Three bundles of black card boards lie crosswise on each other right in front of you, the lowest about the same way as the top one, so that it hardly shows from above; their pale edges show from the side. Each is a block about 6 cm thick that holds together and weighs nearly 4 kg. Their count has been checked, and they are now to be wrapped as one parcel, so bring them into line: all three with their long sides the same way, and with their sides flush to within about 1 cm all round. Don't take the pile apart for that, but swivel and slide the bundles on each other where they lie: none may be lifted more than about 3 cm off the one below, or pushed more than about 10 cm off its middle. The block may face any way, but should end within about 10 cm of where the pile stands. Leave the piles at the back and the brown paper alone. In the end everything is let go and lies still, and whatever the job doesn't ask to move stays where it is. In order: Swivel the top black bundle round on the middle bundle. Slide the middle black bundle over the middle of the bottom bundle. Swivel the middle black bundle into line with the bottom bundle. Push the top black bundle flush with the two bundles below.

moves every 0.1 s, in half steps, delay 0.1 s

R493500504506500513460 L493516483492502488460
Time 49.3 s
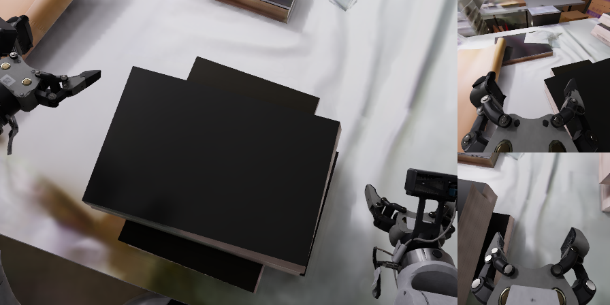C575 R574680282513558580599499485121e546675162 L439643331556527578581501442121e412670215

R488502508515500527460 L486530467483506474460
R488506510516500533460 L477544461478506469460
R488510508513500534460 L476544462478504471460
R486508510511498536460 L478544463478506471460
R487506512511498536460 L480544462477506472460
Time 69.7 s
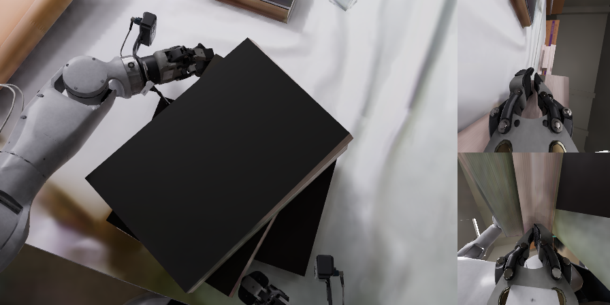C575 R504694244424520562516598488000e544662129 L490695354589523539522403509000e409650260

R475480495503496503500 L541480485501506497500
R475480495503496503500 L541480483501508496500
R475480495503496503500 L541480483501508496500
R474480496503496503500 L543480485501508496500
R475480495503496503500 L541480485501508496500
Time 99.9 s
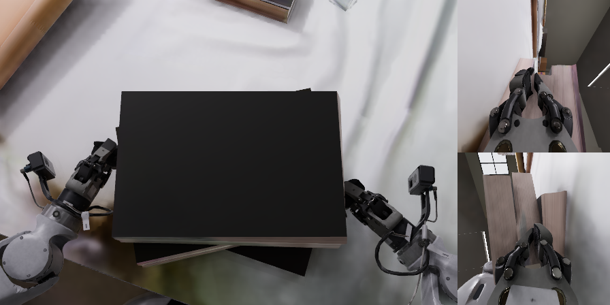C575 R552699287432517571512598488000e577664169 L440700309542514590506401512000e365642214

R483500493 L509498501
R481500491500494500500 L509494501
R478498490501492502500 L509492503501500497500
R477496486499494503500 L513486507503504497500
R476496482499494503500 L514482510503506497500
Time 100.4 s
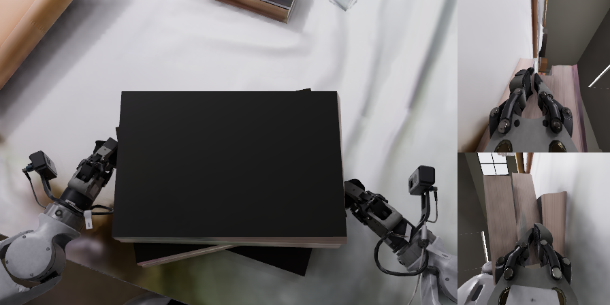C575 R552699287433518572513598488000e577664168 L441700309542514590506401513000e366643214

R475494480 L516478512503508497500
R477494480501496504500 L519476513505508496500
R477494480 L519474515505506496500
R475494479 L519474515505506496500
R475494480501496504500 L519474513505508496500
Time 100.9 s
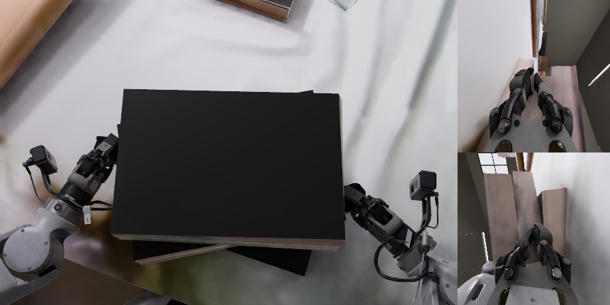C575 R552698285433518572513598488000e578663165 L442700312544514589506401513000e365642215

R475494480 L518474511505508496500
R475492480 L518474511505508496500
R475492479501496504500 L519474513505508496500
R475492480 L519474513505508496500
R475492480 L519476513503508497500
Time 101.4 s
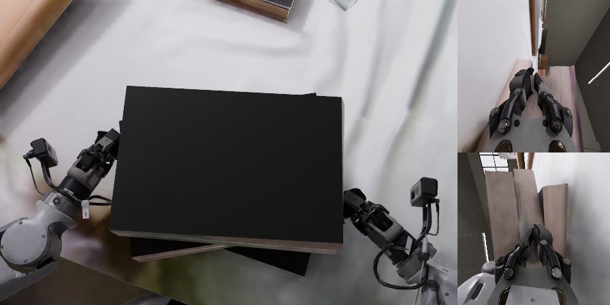C575 R551697282435517574512599488000e578663162 L442699314547514587507401512000e365642217

R475492480501496504500 L518476511503506497500
R475492480 L518476511505506496500
R475492480 L520476511505508496500
R475492480501496502500 L520476511505508496500
R475492480 L518476509503508497500
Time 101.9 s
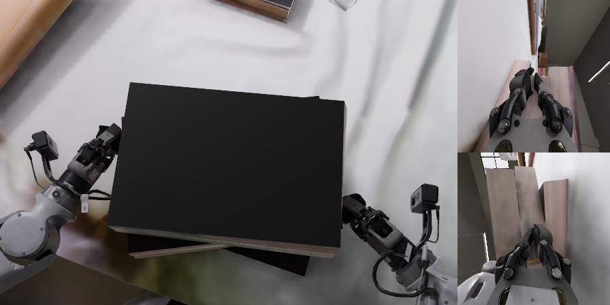C575 R551697280436517575511599488000e578662159 L443698316550514586507401511000e365641219

R475492480501496504500 L518476509503508497500
R475492480501496504500 L518476511503508497500
R475492480 L520476511505506496500
R475492480 L520476511505506496500
R475492480501496504500 L519478509503508495500
